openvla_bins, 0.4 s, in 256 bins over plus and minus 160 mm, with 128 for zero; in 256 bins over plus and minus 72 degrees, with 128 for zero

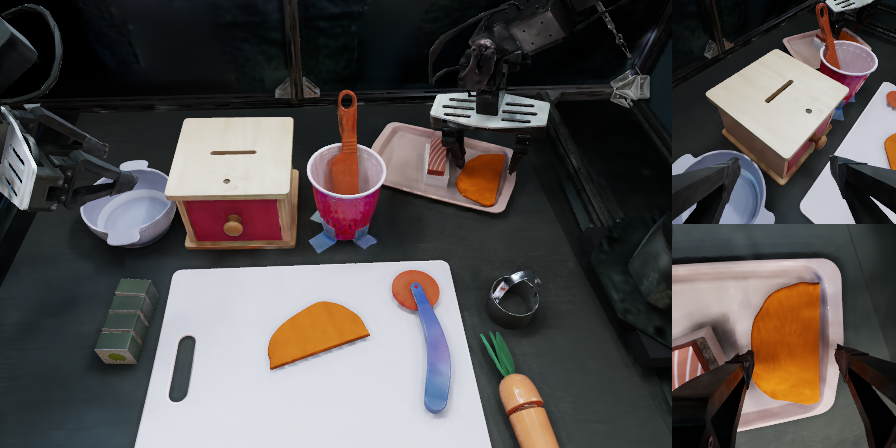R 224 -90 744, 21 57 79, 91 18 -38, 63. L -237 -64 528, 64 -3 77, 66 54 -53, 63. Camera 537, 0 -65 -76

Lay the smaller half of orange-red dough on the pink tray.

128 117 115 128 128 128 255 128 128 128 128 128 128 255
